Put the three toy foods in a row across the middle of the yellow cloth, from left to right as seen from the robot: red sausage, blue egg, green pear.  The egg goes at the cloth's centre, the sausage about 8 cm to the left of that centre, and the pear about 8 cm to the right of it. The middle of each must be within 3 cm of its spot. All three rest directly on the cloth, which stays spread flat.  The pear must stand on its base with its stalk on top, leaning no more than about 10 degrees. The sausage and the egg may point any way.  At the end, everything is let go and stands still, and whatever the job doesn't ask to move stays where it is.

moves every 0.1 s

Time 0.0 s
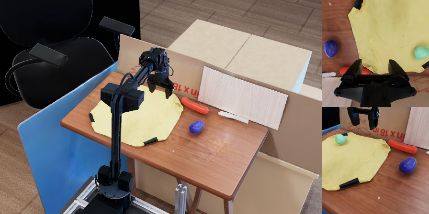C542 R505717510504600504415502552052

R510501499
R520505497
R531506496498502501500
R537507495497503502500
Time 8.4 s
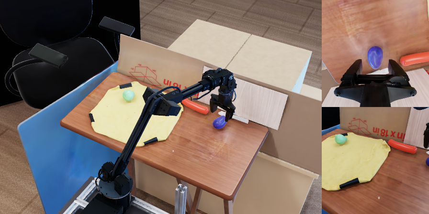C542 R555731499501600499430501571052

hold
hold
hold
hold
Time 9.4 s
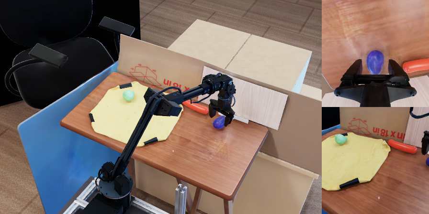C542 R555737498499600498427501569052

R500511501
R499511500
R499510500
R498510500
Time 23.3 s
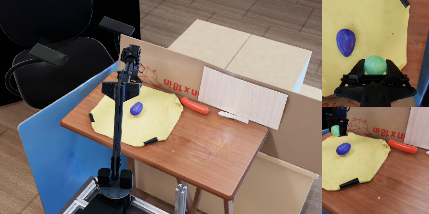C542 R475731530483598492411488543040

R511481489520501496500
R512484488520501496500
R513487488519501495500
R513490488519502494500
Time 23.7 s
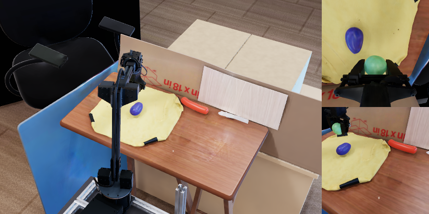C542 R479727527489597520411482541040

R513491488519502494500
R512493488519501494500
R513493488519501493500
R513495488518501492500
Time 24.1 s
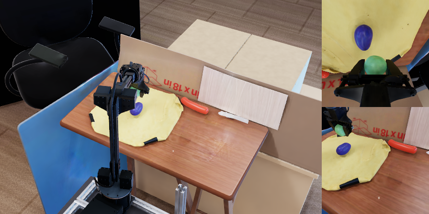C542 R483726523498589545410479538040

R512495488518501492500
R512496488518501492500
R512496488518501491500
R513496488517501491500
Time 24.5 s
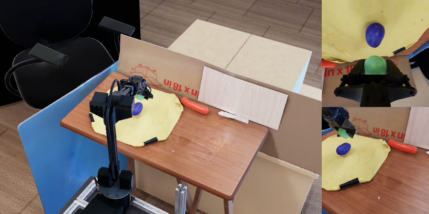C542 R488726519509575566408481534040

R512497487517501491500
R513498487517502491500
R512499487516503491500
R513501487516503491500
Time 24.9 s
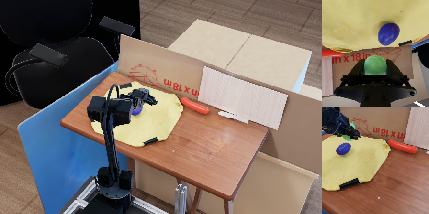C542 R492726515518557580406485531040

R513501487516503490500
R513504487515503489500
R513506487515504489500
R512512488513504490500
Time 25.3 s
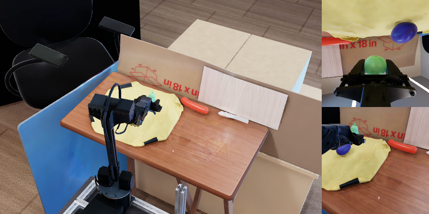C542 R497725511528531591406491532040

R511515490510503491500
R508515492506502493500
R505513495503501495500
R503512497502501496500
